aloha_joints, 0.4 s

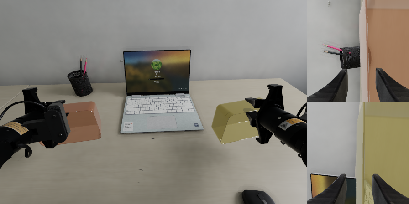R joints 3 110 -26 4 -61 84, 407 -294 115, 94 0 -33, -33 -8 -94, 29. L joints -4 107 -22 0 -60 86, 391 283 119, 94 -6 -33, -33 -5 -94, 33. Camera 96 1 392, 77 1 -64, 0 -100 -1
[-0.069, 1.859, -0.391, 0.000, -1.051, 1.509, 0.33, 0.046, 1.926, -0.455, 0.064, -1.064, 1.460, 0.29]

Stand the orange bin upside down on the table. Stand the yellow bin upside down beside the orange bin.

[-0.107, 1.576, -0.358, 0.007, -0.661, 1.337, 0.45, 0.047, 1.793, -0.404, 0.066, -0.911, 1.451, 0.37]
